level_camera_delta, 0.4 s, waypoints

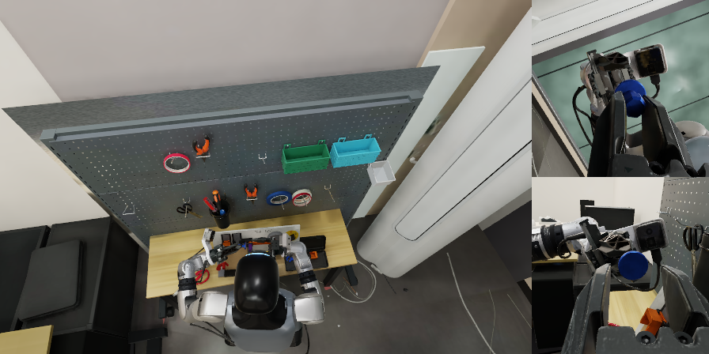R -41 1006 380, -98 -20 2, 3 -3 100, 36. L -94 1013 380, 93 -24 28, -7 -87 -49, 15. Camera 1328, 0 82 57, 100 0 0

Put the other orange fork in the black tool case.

R481514504513512472501 L390536510531437549485
